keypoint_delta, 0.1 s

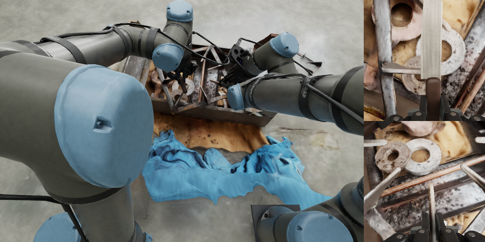R 159 699 500, -45 87 22, 44 0 90, 11. L -12 681 502, 0 100 1, 95 0 30, 18. Camera 838, -1 91 42, 100 1 0

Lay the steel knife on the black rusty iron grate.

R500500500505500510495500490 L500504499483499494517499505
